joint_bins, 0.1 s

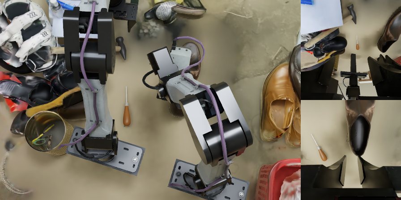R joints 41 102 42 -14 14 32, 231 22 138, 36 -1 -93, 11 -99 5, 30. L joints 14 118 94 -67 0 3, 343 242 250, -1 0 -100, 21 -98 0, 87. Camera -82 -9 1239, 24 8 -97, 31 -95 0

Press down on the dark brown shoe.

129 125 124 129 128 128 88 128 128 128 128 128 128 255
